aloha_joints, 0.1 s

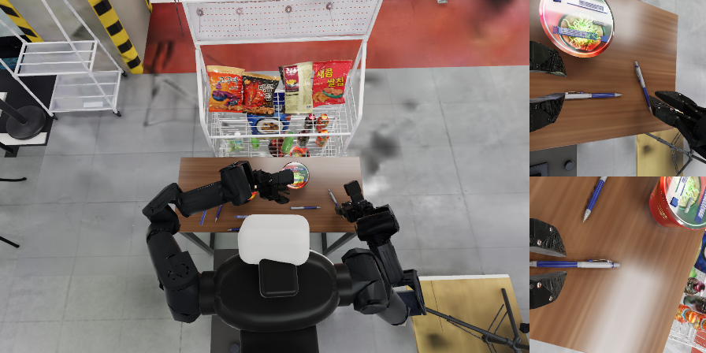R joints 18 -32 -11 -142 -12 91 27, 321 -313 56, 40 16 -90, 36 -93 0, 20. L joints -56 27 -69 -116 31 69 -35, 357 -82 127, -2 -54 -84, -100 4 0, 21. Camera -11 23 1354, 35 -1 -94, -6 -100 -1
[-0.981, 0.468, -1.198, -2.023, 0.538, 1.199, -0.606, 0.23, 0.319, -0.566, -0.188, -2.482, -0.201, 1.585, 0.469, 0.22]

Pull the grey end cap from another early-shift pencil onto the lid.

[-0.981, 0.468, -1.198, -2.023, 0.538, 1.199, -0.606, 0.25, 0.306, -0.560, -0.167, -2.454, -0.196, 1.561, 0.458, 0.23]
